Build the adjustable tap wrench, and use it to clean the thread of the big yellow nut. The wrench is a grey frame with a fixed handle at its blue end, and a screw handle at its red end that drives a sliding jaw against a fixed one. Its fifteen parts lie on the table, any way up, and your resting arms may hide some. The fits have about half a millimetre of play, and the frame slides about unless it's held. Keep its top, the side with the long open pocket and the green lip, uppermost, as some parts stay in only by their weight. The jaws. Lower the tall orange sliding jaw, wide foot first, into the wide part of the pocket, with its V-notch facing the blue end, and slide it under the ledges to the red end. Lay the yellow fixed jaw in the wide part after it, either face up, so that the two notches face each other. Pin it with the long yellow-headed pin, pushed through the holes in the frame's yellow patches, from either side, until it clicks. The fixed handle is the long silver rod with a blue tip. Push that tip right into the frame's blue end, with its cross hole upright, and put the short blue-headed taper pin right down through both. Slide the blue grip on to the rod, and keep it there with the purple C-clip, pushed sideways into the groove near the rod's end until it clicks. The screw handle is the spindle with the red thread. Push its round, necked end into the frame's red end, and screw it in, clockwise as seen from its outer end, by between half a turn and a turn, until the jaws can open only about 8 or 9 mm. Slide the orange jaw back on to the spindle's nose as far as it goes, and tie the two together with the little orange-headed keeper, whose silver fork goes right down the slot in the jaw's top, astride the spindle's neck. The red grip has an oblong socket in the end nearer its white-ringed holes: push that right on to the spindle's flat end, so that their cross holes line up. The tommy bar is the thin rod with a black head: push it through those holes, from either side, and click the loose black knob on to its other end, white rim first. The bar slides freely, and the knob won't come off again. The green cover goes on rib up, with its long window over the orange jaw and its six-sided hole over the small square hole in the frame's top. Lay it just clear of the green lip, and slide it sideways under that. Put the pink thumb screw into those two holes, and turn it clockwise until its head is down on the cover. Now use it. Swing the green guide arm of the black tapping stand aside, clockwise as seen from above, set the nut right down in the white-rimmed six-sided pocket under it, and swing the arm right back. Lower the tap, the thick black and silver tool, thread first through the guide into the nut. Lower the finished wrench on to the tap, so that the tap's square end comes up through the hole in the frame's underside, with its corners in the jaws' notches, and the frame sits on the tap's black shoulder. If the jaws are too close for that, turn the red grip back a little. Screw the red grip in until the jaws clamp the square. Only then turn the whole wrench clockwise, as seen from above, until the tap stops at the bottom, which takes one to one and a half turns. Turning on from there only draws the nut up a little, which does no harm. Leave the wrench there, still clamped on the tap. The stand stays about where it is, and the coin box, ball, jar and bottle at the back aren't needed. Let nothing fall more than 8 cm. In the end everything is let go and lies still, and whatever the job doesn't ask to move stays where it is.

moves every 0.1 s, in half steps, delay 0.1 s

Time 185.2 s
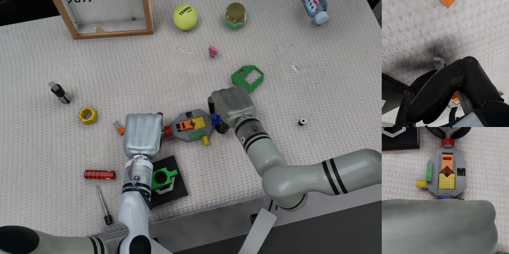C571 R517689317453587485470500596028e587613279 L482690307544587523506472596014e439615239

hold
hold
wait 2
L500498498500500500511
L500496498500500500511
L498498500490496491507
